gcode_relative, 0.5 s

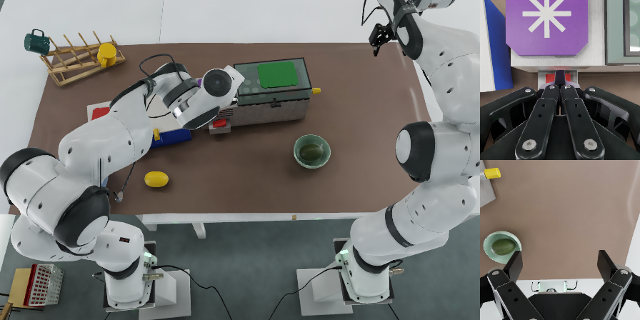R 528 -454 353, -11 -3 -99, -1 -100 3, 87. L 461 84 195, 45 4 -89, 10 -100 0, 0. Camera -230 27 1163, 44 -1 -90, -2 -100 0

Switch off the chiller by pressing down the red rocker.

T2 G91 G1 X-2.8 Y-10.5 Z-36.6 A0.0 B-1.4 C0.1 S0.4
